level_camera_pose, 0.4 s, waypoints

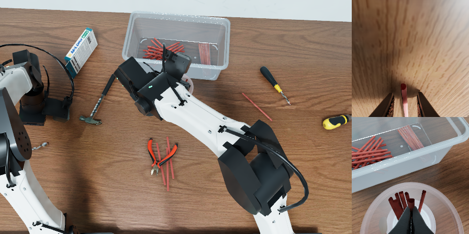R 6 718 419, 34 66 66, 89 -1 -45, 2. L -421 844 367, -34 94 -5, 9 -2 -100, 21. Camera 858, 0 91 40, 100 0 0
R502679355534566566589499455002 L395711342466594495509498400021

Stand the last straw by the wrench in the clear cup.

R502674355534566567589499455020 L395711342466594495509498400000
